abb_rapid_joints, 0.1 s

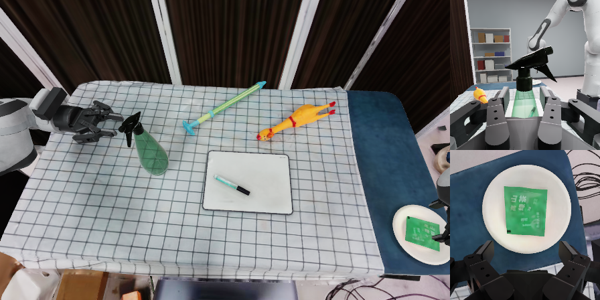R joints -24 9 -17 -137 5 145 15, 377 -578 111, 0 0 -100, -97 25 0, 85. L joints 66 58 -47 -89 -37 79 80, 555 321 243, -13 -99 5, -99 13 -1, 41. Camera 183 -8 792, 49 3 -87, 6 -100 0
T_ROB_R: MoveAbsJ [-23.8,8.8,-17.1,-137.1,4.7,145.2,15.4], vmax, fine, tool0;
T_ROB_R: g_MoveTo 84.7;
T_ROB_L: MoveAbsJ [66.4,57.6,-46.9,-89.3,-37.3,79.4,80.4], vmax, fine, tool0;
T_ROB_L: g_MoveTo 41.4;

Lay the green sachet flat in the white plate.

T_ROB_R: MoveAbsJ [-23.8,8.3,-17.3,-137.1,4.4,144.7,15.6], vmax, fine, tool0;
T_ROB_R: g_MoveTo 85.0;
